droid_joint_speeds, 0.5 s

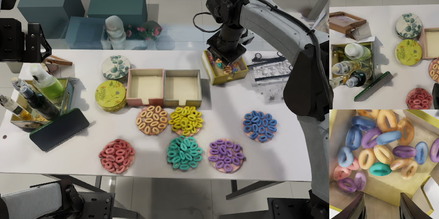R joints 26 141 128 -72 3 72, 451 -102 59, 9 -1 -100, -73 -69 -7, 35. L joints 13 76 98 -84 7 12, 273 352 325, 49 -1 -87, -1 -100 0, 98. Camera -23 52 679, 43 4 -90, 3 -100 -2

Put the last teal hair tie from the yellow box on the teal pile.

[0.00, 0.00, 0.00, 0.00, 0.00, 0.00, 0.64, 0.00, 0.00, 0.00, 0.00, 0.00, 0.00, 0.00]
